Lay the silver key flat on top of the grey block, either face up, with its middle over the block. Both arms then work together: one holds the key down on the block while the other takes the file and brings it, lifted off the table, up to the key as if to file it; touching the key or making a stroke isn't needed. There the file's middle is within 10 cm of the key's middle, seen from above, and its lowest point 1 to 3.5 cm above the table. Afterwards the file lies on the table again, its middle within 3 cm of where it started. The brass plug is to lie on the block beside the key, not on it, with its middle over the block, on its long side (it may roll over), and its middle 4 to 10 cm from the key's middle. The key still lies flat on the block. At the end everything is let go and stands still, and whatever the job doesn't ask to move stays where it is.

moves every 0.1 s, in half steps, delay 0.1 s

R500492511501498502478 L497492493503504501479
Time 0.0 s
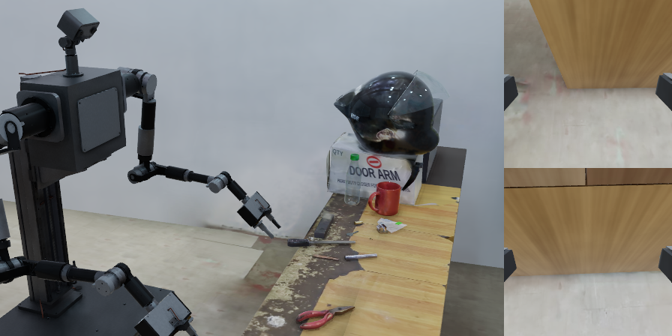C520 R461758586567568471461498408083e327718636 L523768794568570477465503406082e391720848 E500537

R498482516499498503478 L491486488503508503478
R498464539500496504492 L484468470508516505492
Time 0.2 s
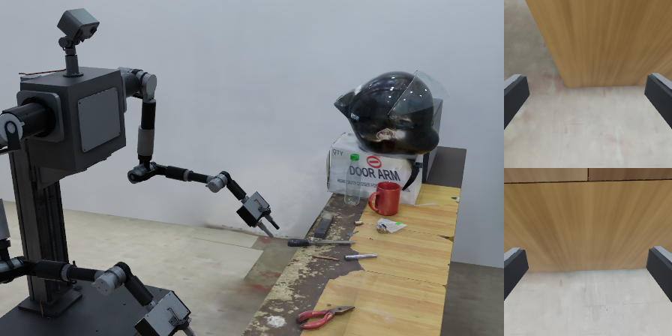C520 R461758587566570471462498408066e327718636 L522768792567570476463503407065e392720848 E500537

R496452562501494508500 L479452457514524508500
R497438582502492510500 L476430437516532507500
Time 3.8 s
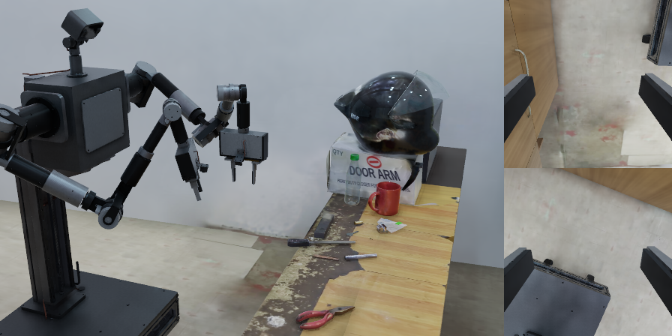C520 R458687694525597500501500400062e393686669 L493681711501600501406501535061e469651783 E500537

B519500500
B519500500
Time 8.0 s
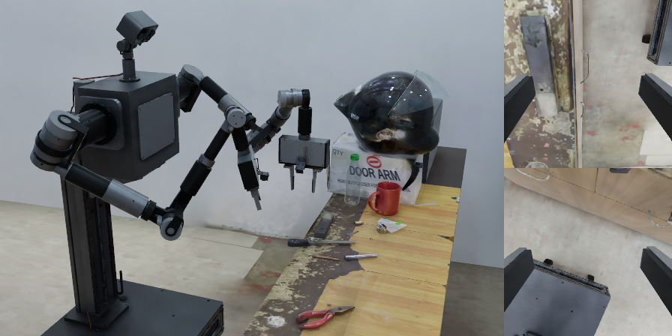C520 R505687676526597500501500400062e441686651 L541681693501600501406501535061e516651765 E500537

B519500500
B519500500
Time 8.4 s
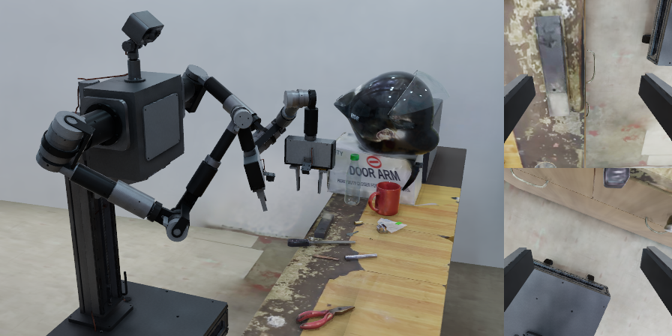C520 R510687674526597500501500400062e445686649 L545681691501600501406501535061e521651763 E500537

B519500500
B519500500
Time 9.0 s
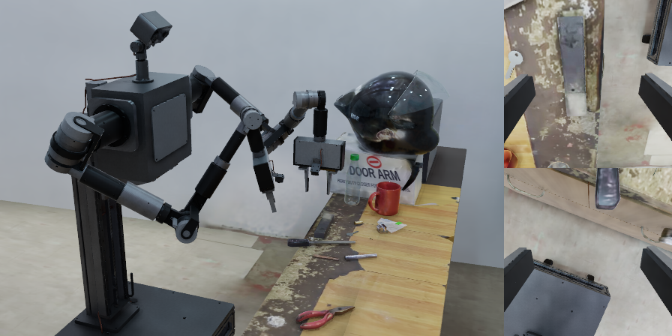C520 R516687672526597500501500400062e452686647 L552681689501600501406501535061e528651761 E500537

B519500500
B519500500
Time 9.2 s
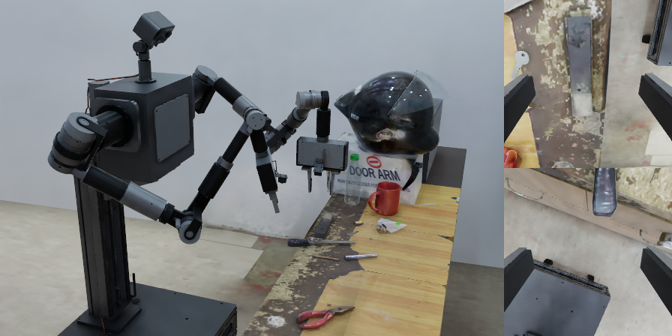C520 R519687671526597500501500400062e454686646 L554681688501600501406501535061e530651760 E500537

B519500500
B519500500
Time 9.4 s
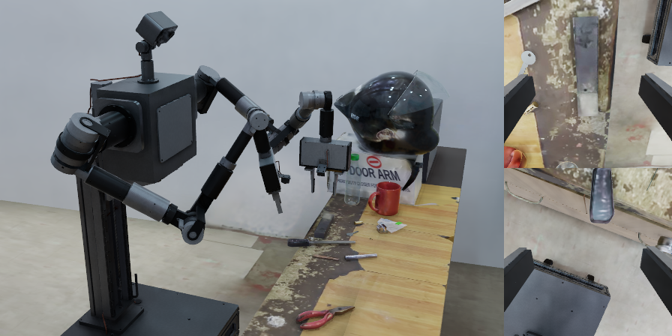C520 R521687670526597500501500400062e456686645 L556681687501600501406501535061e532651759 E500537

B519500500
B519500500
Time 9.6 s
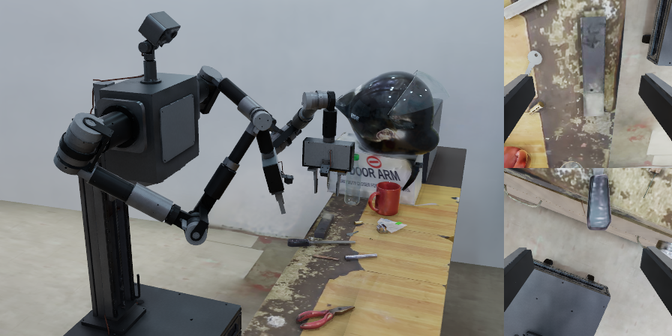C520 R523687669526597500501500400062e459686644 L559681686501600501406501535061e534651758 E500537

B519500500
B519500500
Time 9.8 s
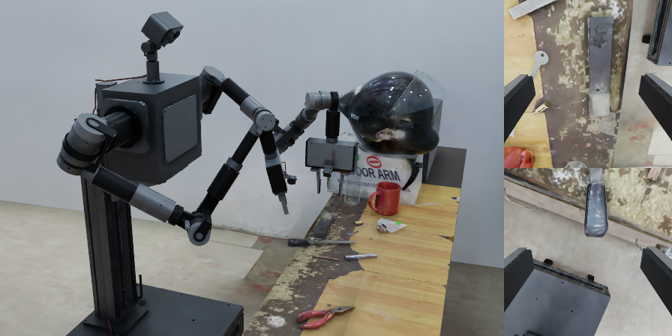C520 R525687668526597500501500400062e461686643 L561681685501600501406501535061e537651757 E500537

B519500500
B519500500
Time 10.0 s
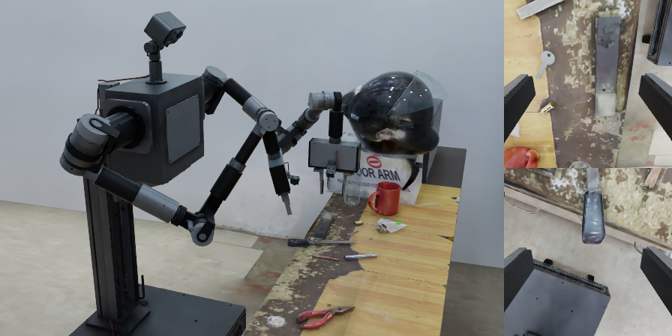C520 R528687667526597500501500400062e463686642 L563681684501600501406501535061e539651756 E500537

B519500500
B514500500
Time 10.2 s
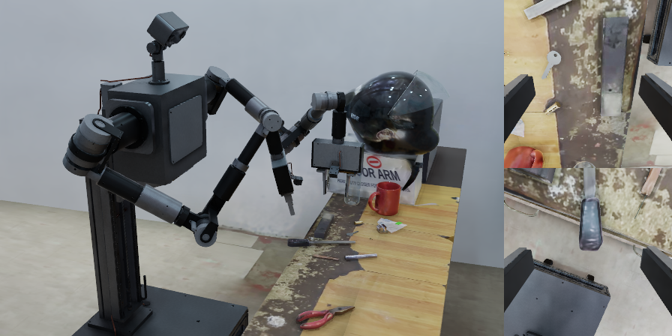C520 R530687666526597500501500400062e465686641 L565681684501600501406501535061e541651756 E500537

B509500500
hold
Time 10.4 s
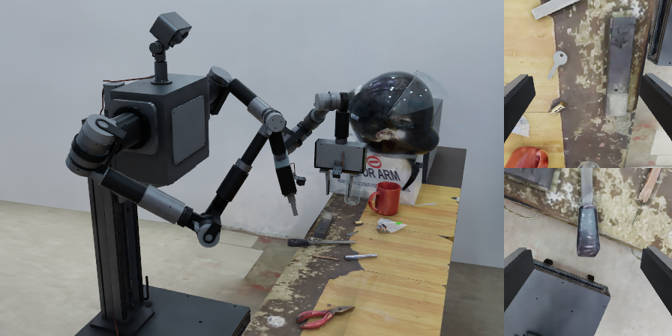C520 R532687666526597500501500400062e467686641 L567681683501600501406501535061e543651755 E500537

hold
hold
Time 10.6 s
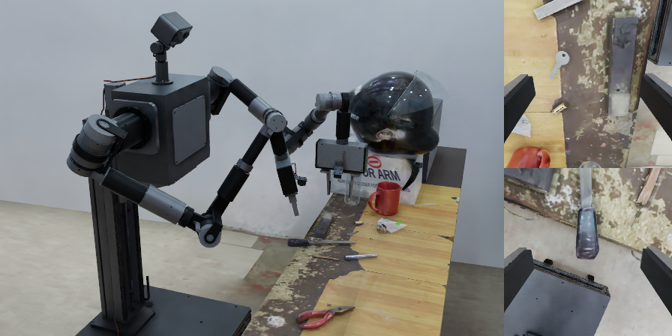C520 R532687665526597500501500400062e468686640 L568681683501600501406501535061e544651755 E500537

hold
L503508501499506498475
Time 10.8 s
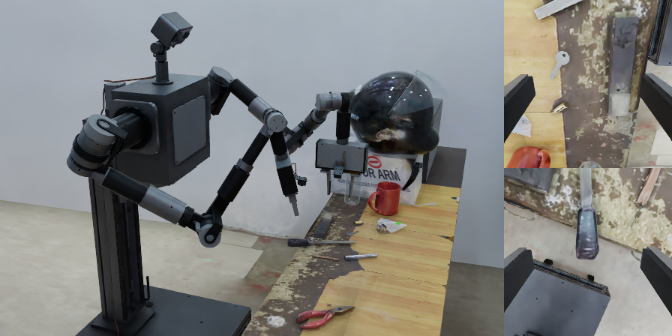C520 R532687665526597500501500400062e468686640 L568681683501600501406501535061e544651755 E500537

L507516502499510498475
L513538501500520500492
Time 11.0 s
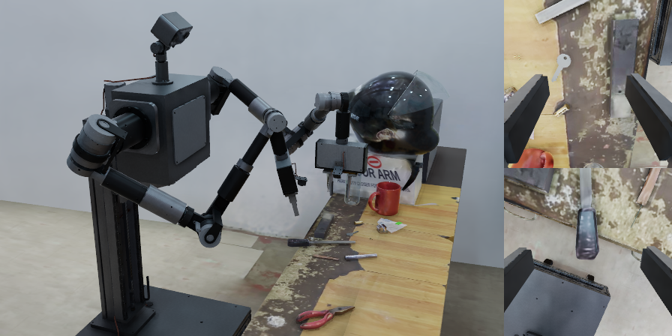C520 R532687665526597500501500400062e468686640 L568682682502600500407502538042e544651755 E500537

L519556504502532499500
L526574505502540499500e513510529
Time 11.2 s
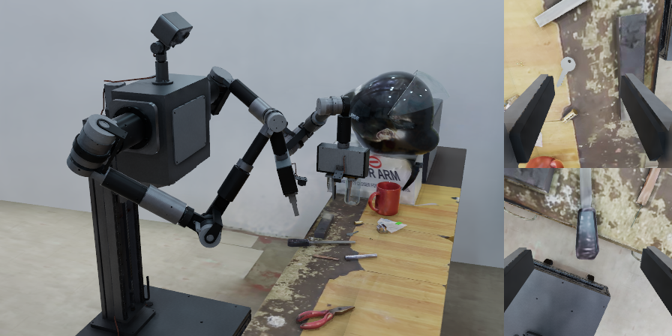C520 R532687665526597500501500400062e468686640 L570686682502600499412502547038e544653757 E500537

L532586505500548500500e514512531
L529578508502542499500
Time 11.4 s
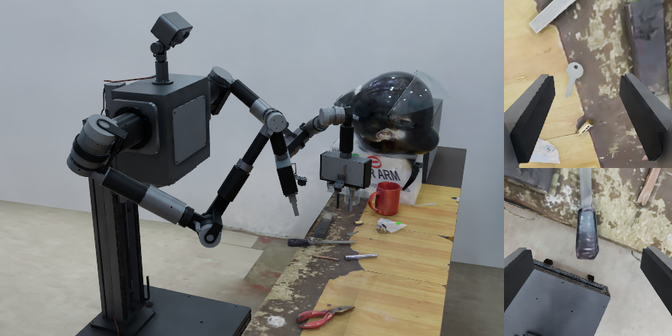C520 R532687665526597500501500400062e468686640 L573694681502600499421502561038e546654759 E500537

L522566507502534499500
L514544503500522500500
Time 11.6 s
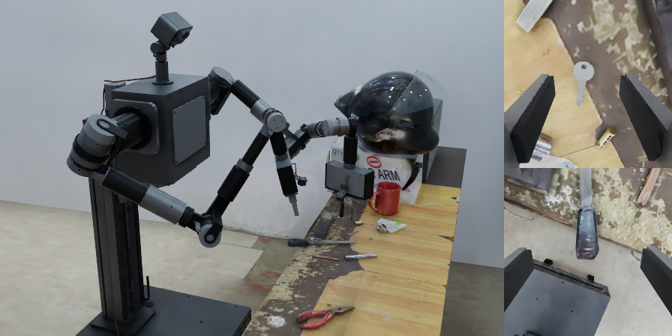C520 R532687665526597500501500400062e468686640 L576702682502600499431502573038e546656762 E500537

L510526503501512502500
L504512500500506500500
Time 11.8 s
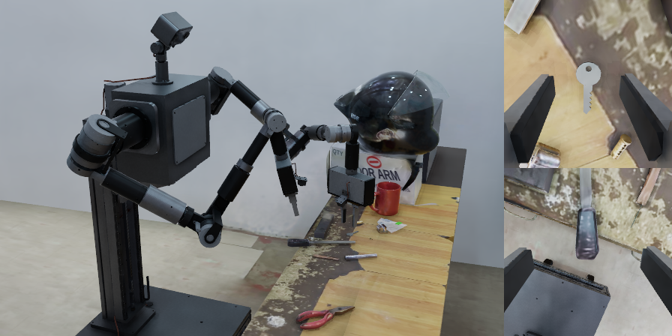C520 R532687665526597500501500400062e468686640 L577706682502600499437502577038e546657763 E500537

hold
hold
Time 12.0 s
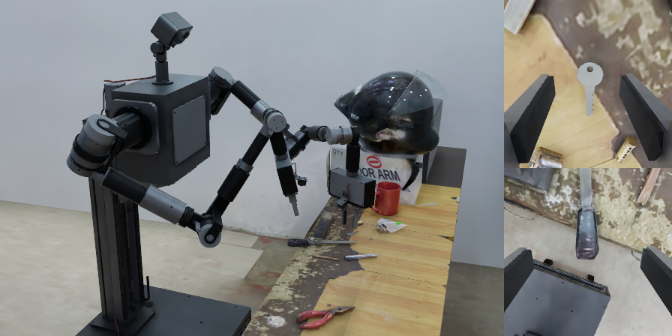C520 R532687665526597500501500400062e468686640 L577707682502600499438502578038e546657763 E500537

hold
hold
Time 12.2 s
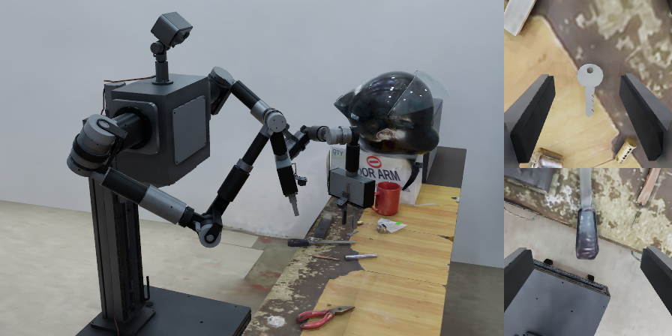C520 R532687665526597500501500400062e468686640 L577707682502600499438502578037e546657763 E500537

L501510504
L503520507
L503530507
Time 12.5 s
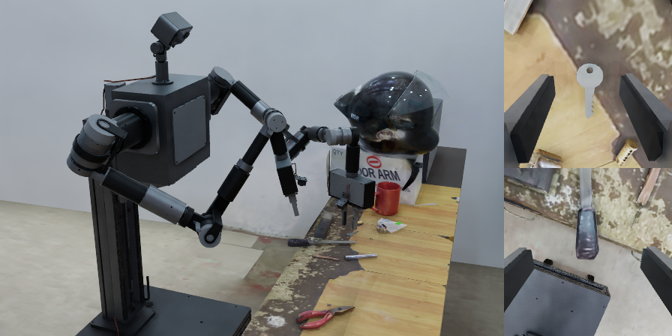C520 R532687665526597500501500400062e468686640 L577709683502600499438502578037e546658763 E500537

L505538507
L502530506
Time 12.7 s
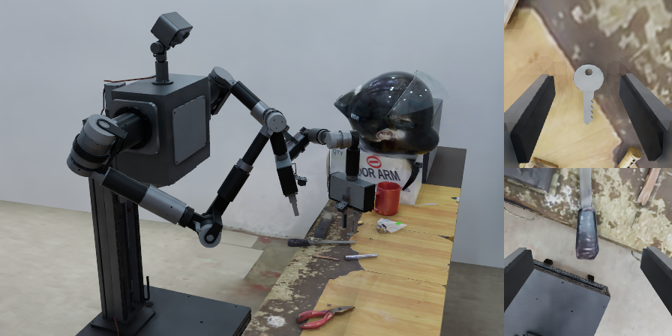C520 R532687665526597500501500400062e468686640 L578712683502600499438502578037e546659764 E500537

L500520504
L500512500
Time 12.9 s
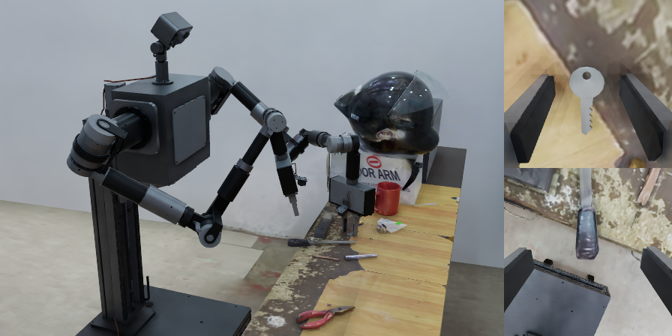C520 R532687665526597500501500400062e468686640 L578715684502600499438502578037e546661765 E500537

L500510500e491510493
L500506500e493508492
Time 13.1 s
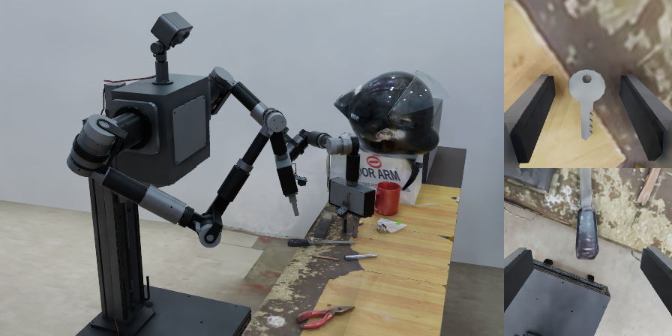C520 R532687665526597500501500400062e468686640 L578716684502600499438502578037e545662765 E500537

hold
hold
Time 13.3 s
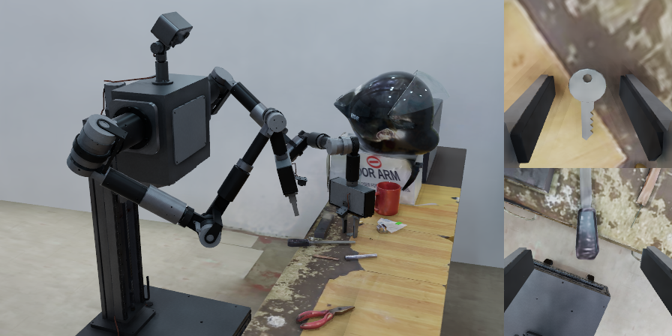C520 R532687665526597500501500400062e468686640 L578716684502600499438502578037e545662764 E500537

hold
hold
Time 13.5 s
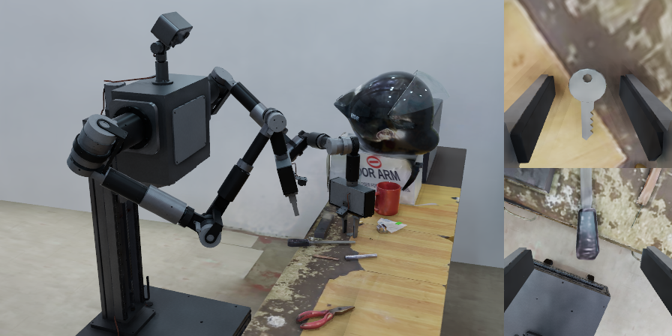C520 R532687666526597500501500400062e468686640 L578716684502600499438502578037e545662764 E500537

L498502501501500502495
L498502501501500502495
L500500500500500500492
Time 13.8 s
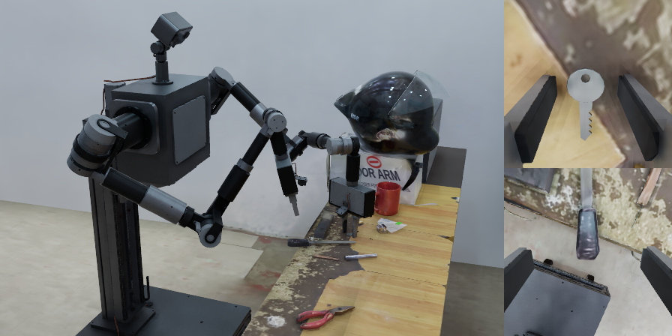C520 R533687666526597501501500400062e468686641 L578716684502600499438502578035e545662764 E500537

L500500500500500500492
L500502500500500500492
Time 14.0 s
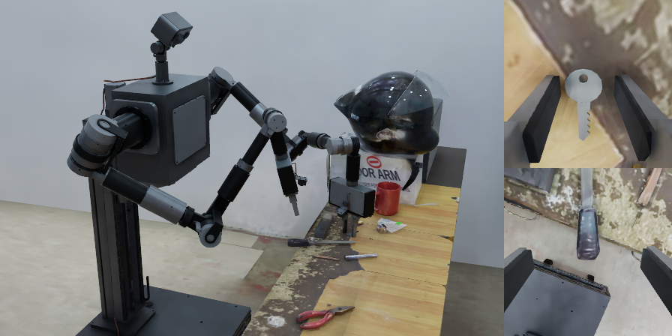C520 R533687666526597501501500400062e468686641 L578716684501600499438501578030e545662764 E500537

L500502500500500500492
L502500499500500500492
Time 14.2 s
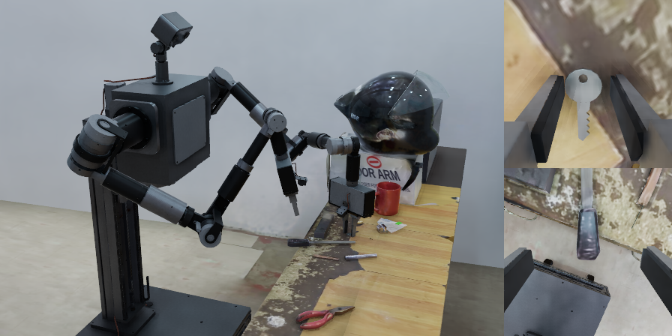C520 R533687666526597501501500400062e468686641 L578716684501600499438501578025e545662764 E500537

L500500500500500500492
L500504504500498500492
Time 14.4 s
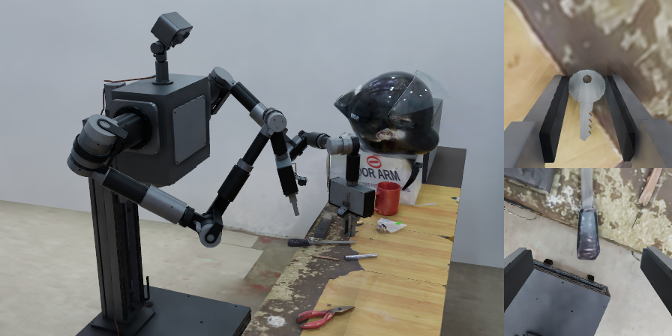C520 R533687666526597501501500400062e468686641 L578716684501600499438501578021e545662765 E500537

L501498502500500500495
L501500502500500500495
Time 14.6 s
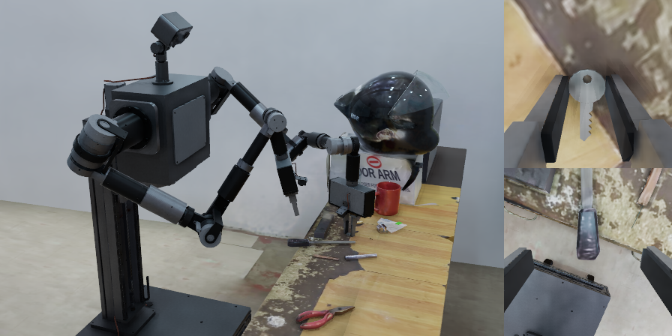C520 R533687666526597501501500400062e468686641 L578716684502600499438502578021e545662765 E500537

L500500500502500499506
hold
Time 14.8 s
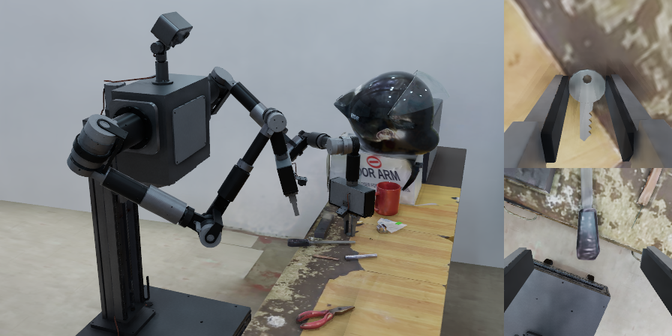C520 R533687666526597501501500400062e468686641 L578716684502600499438502578021e545662765 E500537

hold
hold
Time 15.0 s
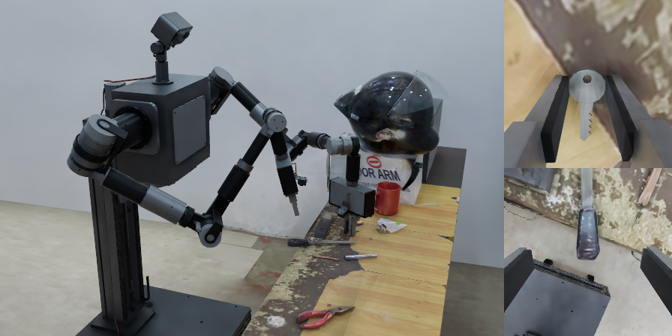C520 R533687666526597501501500400062e468686641 L578716684502600500438501578021e545662764 E500537

hold
L497494499
L497486497
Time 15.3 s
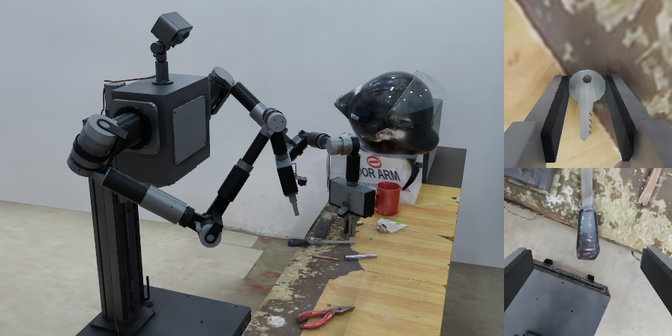C520 R533687666526597501501500400062e468686641 L578716684502600500438501578021e545662764 E500537

L497468497
L499454498
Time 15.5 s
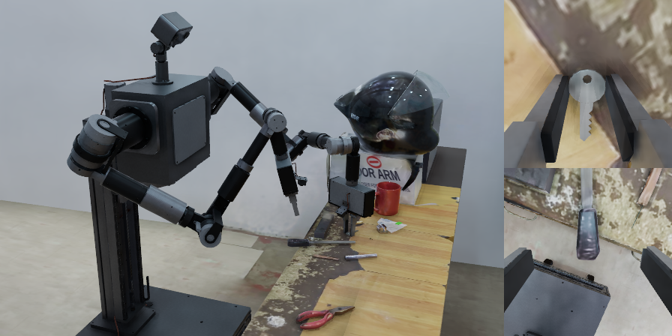C520 R533687666526597501501500400062e468686641 L578715685502600501438500578021e545661764 E500537

L484452504497486499500
L465458509497472499500
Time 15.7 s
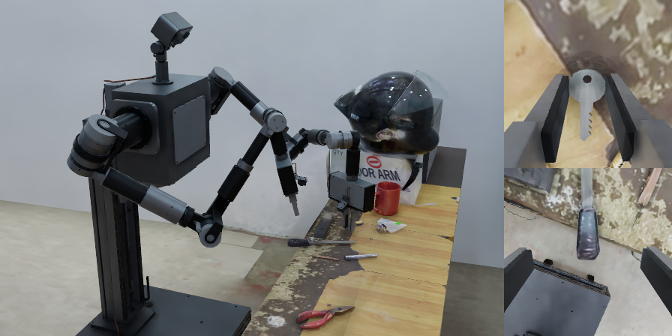C520 R533687666526597501501500400062e468686641 L577710685502600500436501577021e545660764 E500537

L442480516500458500500
L427500522500446500500
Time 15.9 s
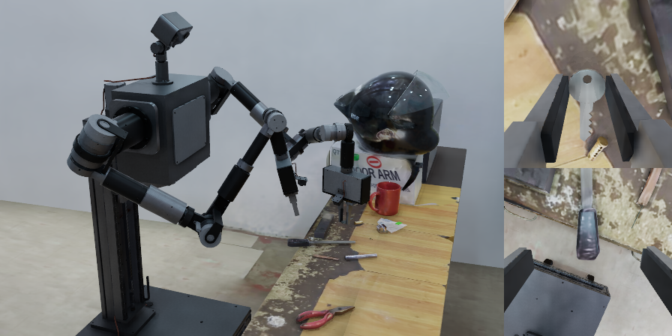C520 R533687666526597501501500400062e468686641 L572705686502600500426502567021e544662765 E500537

L431506520500452500500
L441504518500460500500
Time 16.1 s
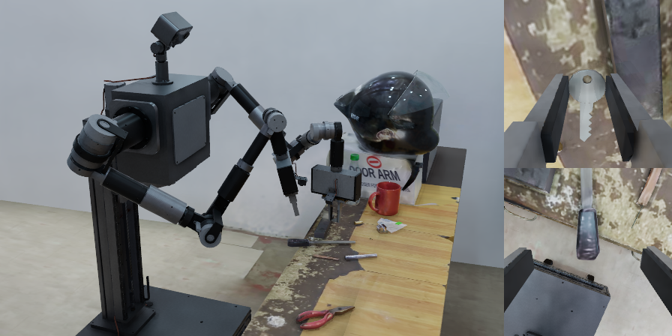C520 R533687666526597501501500400062e468686641 L564705689503600501414502551021e542668766 E500537

L459504511498472501500
L474504506499484503500e499510509
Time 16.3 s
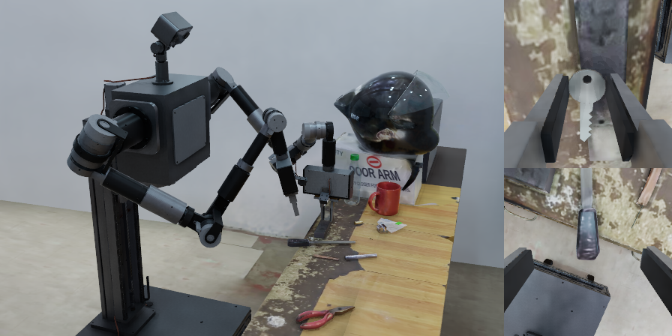C520 R533687666526597501501500400062e468686641 L559706691503600501408502538021e540672766 E500537

L488502502501492502500e507496508
hold
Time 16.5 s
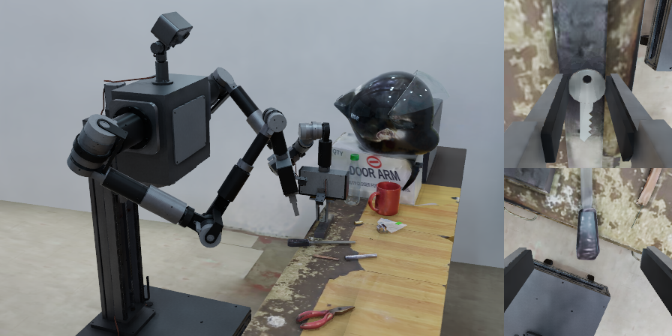C520 R533687666526597501501500400062e468686641 L556707691501600500406501534021e539674767 E500537

hold
hold
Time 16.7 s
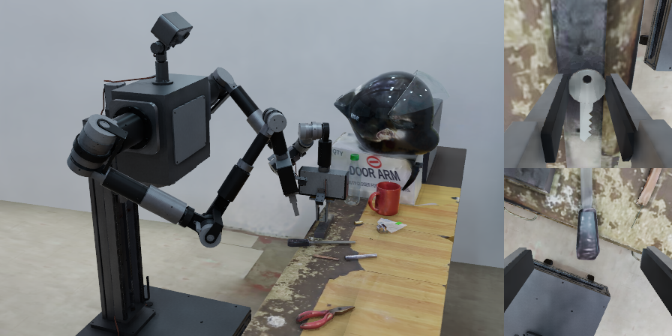C520 R533687666526597501501500400062e468686641 L556707691501600500406501533021e539674767 E500537

hold
L504510500
L506520500
L504520500
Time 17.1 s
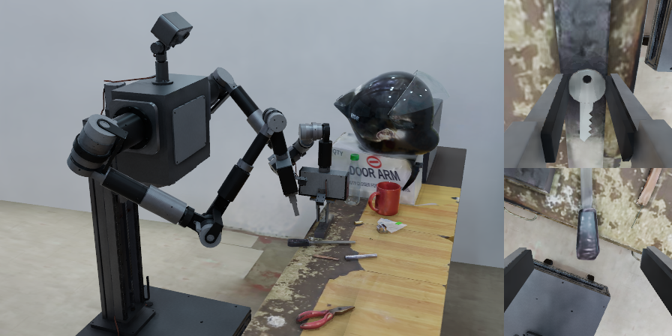C520 R533687666526597501501500400062e468686641 L557707691501600500406501533021e539674767 E500537

L504518500
L503514501
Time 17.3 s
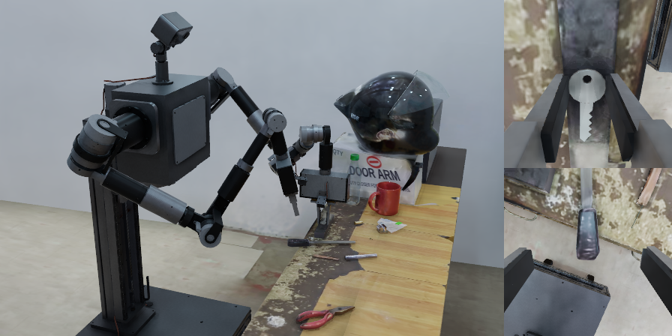C520 R533687666526597501501500400062e468686640 L557709691501600500406501533021e539674768 E500537

L501510502
L500506500
